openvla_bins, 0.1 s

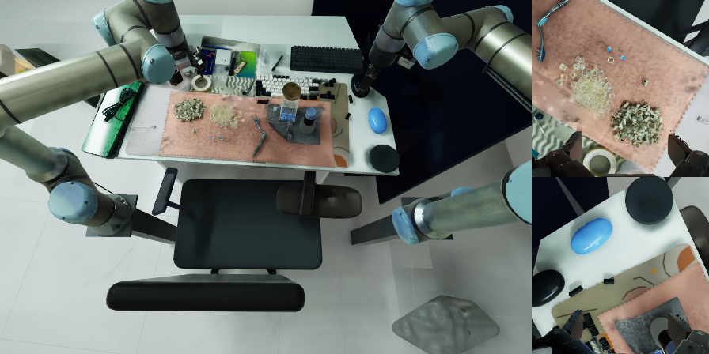R 338 -315 866, -1 33 94, -52 81 -29, 87. L -267 -337 885, -1 33 94, -90 40 -15, 88. Camera 957, 0 -33 -94

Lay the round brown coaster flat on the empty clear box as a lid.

128 128 128 128 128 128 255 118 133 129 128 127 125 255
